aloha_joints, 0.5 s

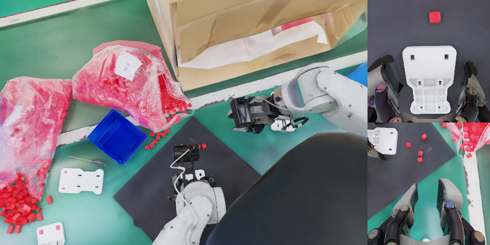R joints -113 -45 103 -120 -48 -46 43, 305 -239 115, 37 62 -69, 86 -52 0, 29. L joints 56 -79 -13 -97 63 41 -70, 272 -59 12, 29 -20 -94, -58 -82 0, 91. Camera 201 43 1024, 21 -19 -96, -67 -74 0
[0.980, -1.378, -0.220, -1.693, 1.093, 0.710, -1.217, 0.76, -1.977, -0.786, 1.791, -2.093, -0.842, -0.795, 0.750, 0.24]

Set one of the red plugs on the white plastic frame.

[0.970, -1.368, -0.221, -1.724, 1.096, 0.717, -1.241, 0.76, -1.977, -0.786, 1.791, -2.093, -0.842, -0.795, 0.750, 0.22]
